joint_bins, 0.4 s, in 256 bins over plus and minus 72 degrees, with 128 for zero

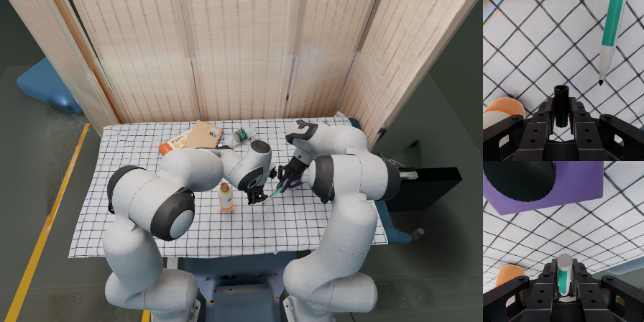R joints -14 25 9 -119 26 107 -17, 446 -181 94, -47 52 -72, -75 -66 1, 13. L joints -5 12 -33 -133 9 136 -47, 385 -52 114, -10 7 -99, -68 -74 1, 15. Camera -163 -13 1219, 56 0 -83, -1 -100 -1

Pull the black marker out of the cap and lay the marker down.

125 115 127 104 142 143 127 1 128 141 132 139 139 129 140 0
